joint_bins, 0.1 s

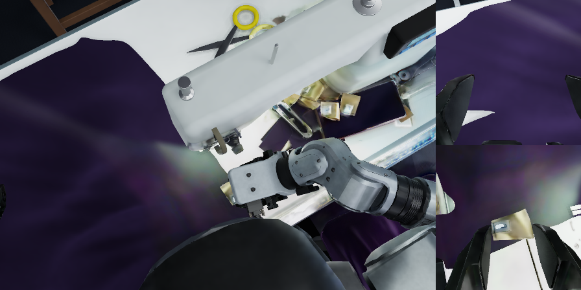R joints -8 -43 23 -42 -5 44 54, 172 -67 59, 18 63 -76, 97 -22 5, 37. L joints -29 46 20 7 -10 51 -49, 347 293 107, 74 -28 -61, -33 -94 4, 82. Camera 108 4 723, 21 -11 -97, -47 -88 0

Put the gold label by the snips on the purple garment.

119 138 139 129 124 137 124 0 128 128 128 128 128 128 128 255
